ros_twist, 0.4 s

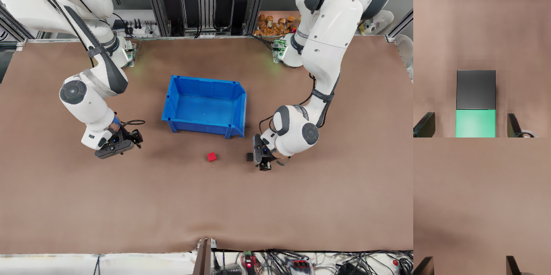R 607 -305 178, 16 6 -99, 36 -93 0, 70. L 608 261 19, -1 -26 -97, -100 3 0, 70. Camera 829 27 939, -34 -2 -94, 0 100 -2

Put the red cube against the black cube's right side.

right_twist: {linear: {x: 0.000, y: 0.000, z: 0.000}, angular: {x: 0.00, y: 0.00, z: 0.00}}
right_gripper: {position: 0.070}
left_twist: {linear: {x: -0.001, y: -0.012, z: 0.125}, angular: {x: 0.04, y: -0.01, z: 0.06}}
left_gripper: {position: 0.070}
